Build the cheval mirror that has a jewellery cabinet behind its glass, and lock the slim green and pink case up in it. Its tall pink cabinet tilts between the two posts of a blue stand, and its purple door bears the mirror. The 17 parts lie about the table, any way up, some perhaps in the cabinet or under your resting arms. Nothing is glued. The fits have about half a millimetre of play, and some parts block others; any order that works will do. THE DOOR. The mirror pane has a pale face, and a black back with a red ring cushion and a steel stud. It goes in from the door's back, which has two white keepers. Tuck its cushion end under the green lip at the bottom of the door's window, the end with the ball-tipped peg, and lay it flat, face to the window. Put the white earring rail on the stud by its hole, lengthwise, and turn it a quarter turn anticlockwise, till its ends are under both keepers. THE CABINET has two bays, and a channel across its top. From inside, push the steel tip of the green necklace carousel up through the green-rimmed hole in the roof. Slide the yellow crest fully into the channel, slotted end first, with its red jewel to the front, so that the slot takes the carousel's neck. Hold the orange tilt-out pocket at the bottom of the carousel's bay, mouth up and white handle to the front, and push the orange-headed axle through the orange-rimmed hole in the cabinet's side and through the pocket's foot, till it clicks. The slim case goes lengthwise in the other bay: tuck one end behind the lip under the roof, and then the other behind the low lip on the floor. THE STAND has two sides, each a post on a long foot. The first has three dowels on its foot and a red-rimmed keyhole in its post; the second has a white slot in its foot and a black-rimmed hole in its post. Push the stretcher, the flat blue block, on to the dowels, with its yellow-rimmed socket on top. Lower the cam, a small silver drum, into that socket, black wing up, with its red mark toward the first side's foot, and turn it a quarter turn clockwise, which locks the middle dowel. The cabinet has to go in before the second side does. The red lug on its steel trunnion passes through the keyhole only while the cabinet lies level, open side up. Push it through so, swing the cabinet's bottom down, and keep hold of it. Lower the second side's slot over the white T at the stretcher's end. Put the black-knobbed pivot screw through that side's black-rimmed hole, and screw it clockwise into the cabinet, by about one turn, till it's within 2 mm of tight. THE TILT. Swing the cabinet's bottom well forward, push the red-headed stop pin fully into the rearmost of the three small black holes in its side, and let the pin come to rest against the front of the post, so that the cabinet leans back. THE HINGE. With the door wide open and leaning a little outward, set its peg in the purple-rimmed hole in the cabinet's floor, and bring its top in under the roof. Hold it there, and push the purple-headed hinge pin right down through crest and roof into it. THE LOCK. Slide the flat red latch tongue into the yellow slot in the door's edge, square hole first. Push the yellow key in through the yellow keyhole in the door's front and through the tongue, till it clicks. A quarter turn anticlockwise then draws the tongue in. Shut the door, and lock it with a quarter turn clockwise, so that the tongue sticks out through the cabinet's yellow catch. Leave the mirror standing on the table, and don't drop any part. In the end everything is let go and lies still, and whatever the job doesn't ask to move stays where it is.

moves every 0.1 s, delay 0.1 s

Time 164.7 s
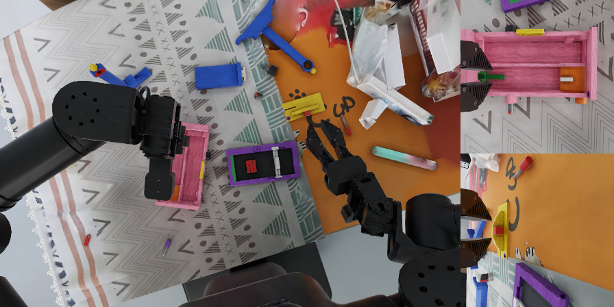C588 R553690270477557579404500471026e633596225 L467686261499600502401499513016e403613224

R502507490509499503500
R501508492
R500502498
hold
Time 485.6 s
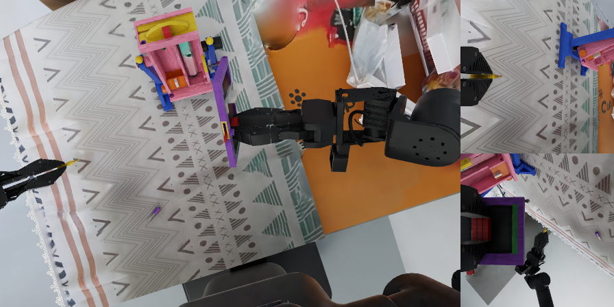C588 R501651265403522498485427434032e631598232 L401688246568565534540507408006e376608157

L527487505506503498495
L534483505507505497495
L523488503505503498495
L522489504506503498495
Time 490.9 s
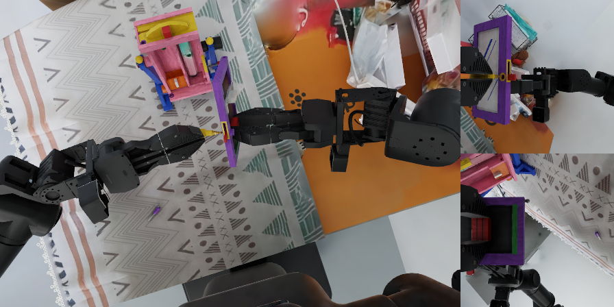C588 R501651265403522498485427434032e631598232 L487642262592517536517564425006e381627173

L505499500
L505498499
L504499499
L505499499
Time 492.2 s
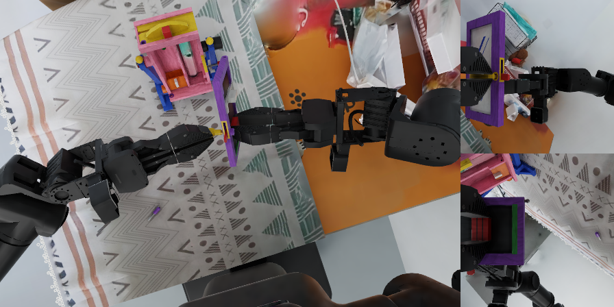C588 R501652265403522498485427434032e631598232 L491642262592518536517564425006e382628174

L507498500
L507498500
R499499498 L506498499
R498499497 L505497497
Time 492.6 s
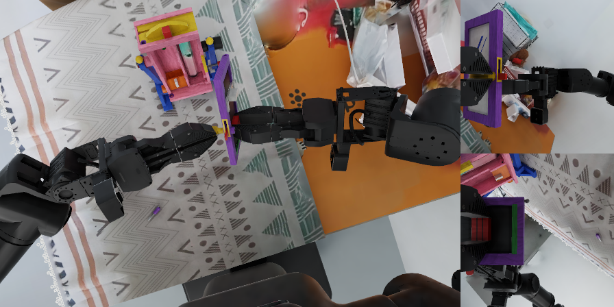C588 R502652266403523499484427434032e631598232 L492642263591518536517564425006e382628175

R498498496 L505497497
R498498496 L504497497
R498498496 L504497497
R498498496 L504497496
R498498496 L504497496
R498498496 L504497497
R498498496 L504497497
R498498496 L504497496
R498498496 L504497497
R498498496 L504497497
R498498496 L504497496
R498498496 L504497497
R498498496 L503498499497503499495
R498498496 L501499501493504498495
R498498496 L501499501487504498495
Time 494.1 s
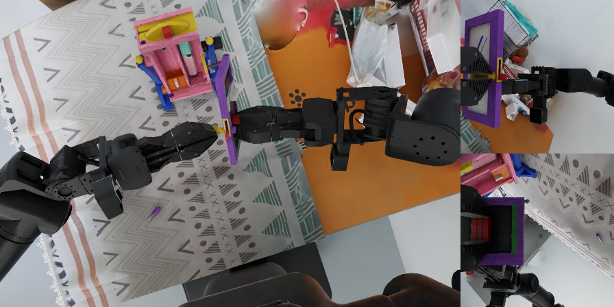C588 R502652266403523499484427434032e631598232 L492642263592519533515560422006e382629177

R498498496 L501499501483504499495
R498498496 L501499501482504500495
R498498496 L501499501481504500495
R498498496 L501499501481504500495
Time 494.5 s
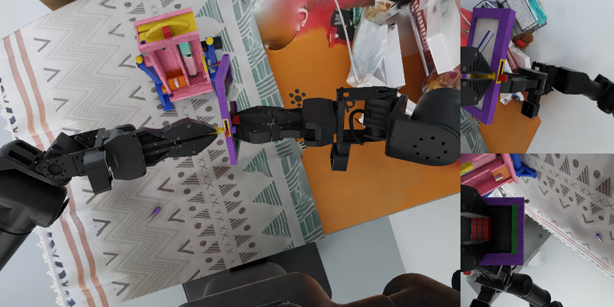C588 R502652266403523499484427434032e631598232 L492642263594526521511536407006e383628182

R498498496 L501499501482504500495
R498498496 L502500501482504499495
R498498497 L502500501482504499495e508505517
R498498497 L502500501482504500495
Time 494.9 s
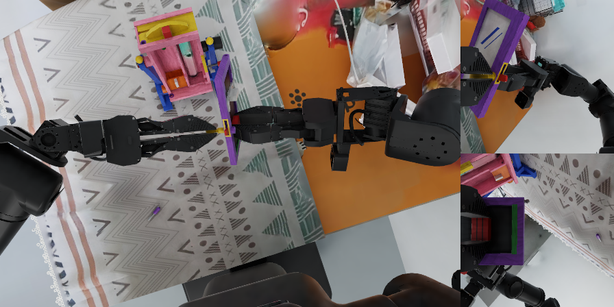C588 R502652266403523499484427434032e631598232 L492642263595529508505509401006e385628188

R498497497 L501499502481504500495
R498497497 L501499502481504499495
R498497497 L501499502482504499495
R498497497 L501500502482504500495
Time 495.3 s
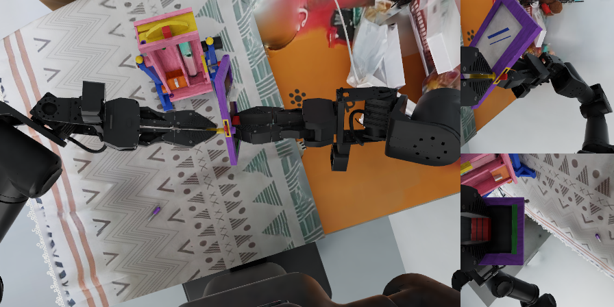C588 R502652266403523498484427434032e631598232 L492642263596529493499481402006e388628196

R498497497 L501500502481504500495
R498498497 L501500502481504499495
R498498497 L502500502481504499495e513503518
R498498497 L502500502481504500495
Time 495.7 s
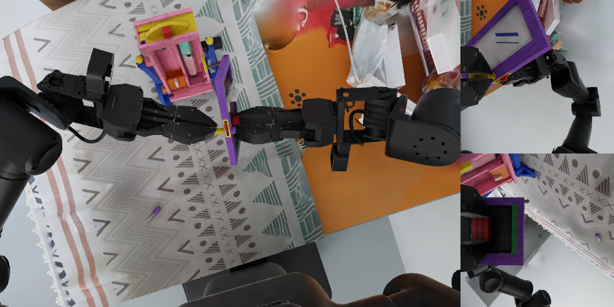C588 R502652266403523498484427434032e631598232 L492642263595524480493454411006e392628204

R498497498 L501500502482503500495
R498497498 L501500502482503499495
R498497497 L502500501481504499495
R498497498 L502500502481504500495
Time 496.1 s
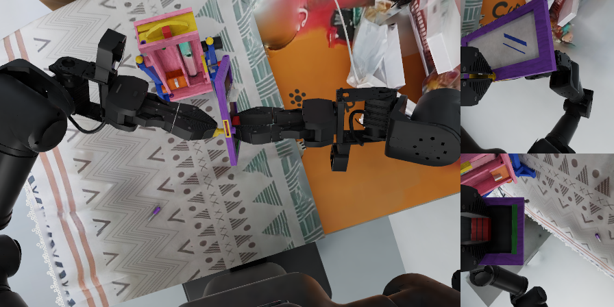C588 R502652266403523498484427434032e631598232 L492642264594517469488432428005e397627211

R498497498 L501500502481504500495
R498497498 L501500501490502500495
R498498498 L502500501
R498498498
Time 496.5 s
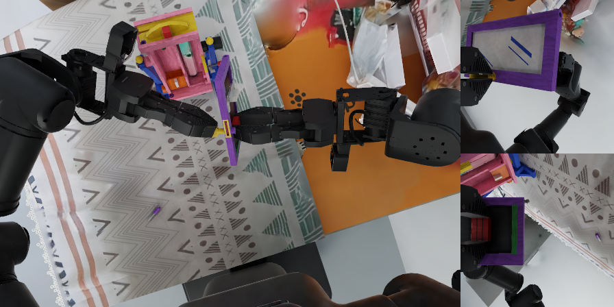C588 R502652266403523498484427434032e631598232 L492642264592511463486421441005e400626215

R498498498
R498497497
R498497497
R498498497
R498498497
R498497497
R498498497
R498498497
R498498497
R498497497
R498497497 L501500501500500500514
R498498497 L501500501500500500510
R498498498 L501500500500500500508
hold
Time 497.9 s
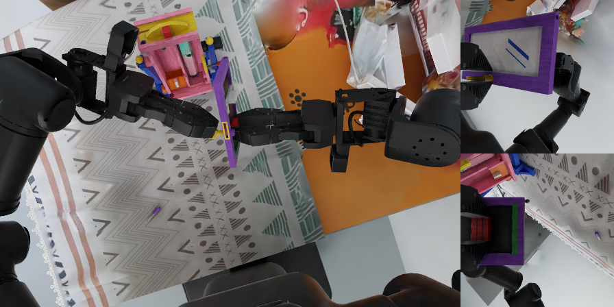C588 R501652265403522498485426434032e631598232 L493642264592511463486421440014e401626216

hold
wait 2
L492499503
L484499506
L487499506
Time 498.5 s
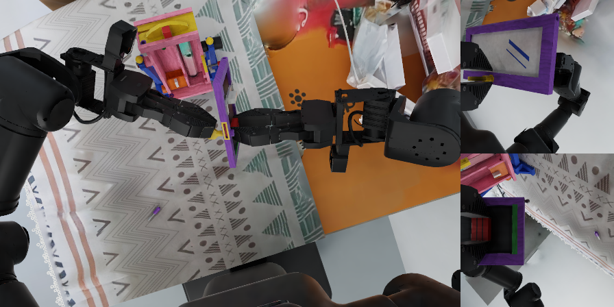C588 R501652265403522498485426434032e631598232 L490642265592511463486421441015e400626216

L489499505
L489498505
L488498506
L491499504
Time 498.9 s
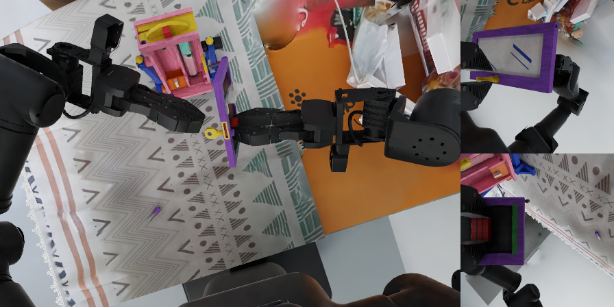C588 R501652265403522498485427434032e631598232 L486641267592511463486421441015e399624216

L492499503
L493499503
L493499503
L493499503
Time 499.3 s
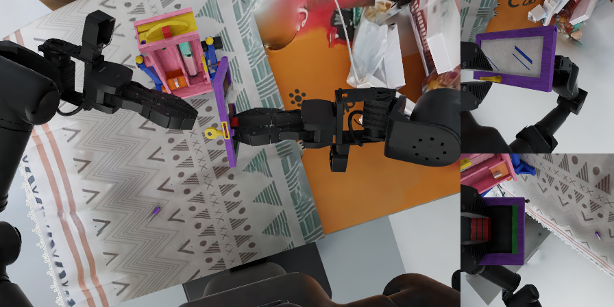C588 R501652265403522498485427434032e631598232 L483641268592511463486421441015e399623216

L494499502
L496500501
L498500501
hold
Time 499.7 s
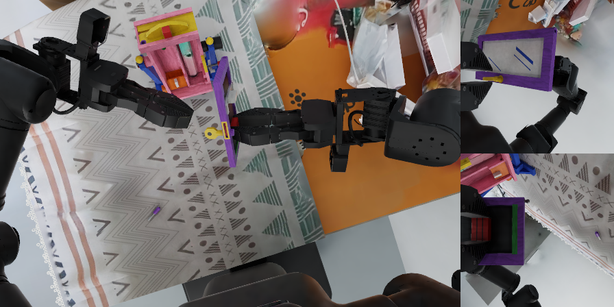C588 R501652265403522498485427434032e631598232 L481641268592511463486421441015e398622216

hold
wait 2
L495510489502498507500
L490520479505497515500
L492513483503498510500
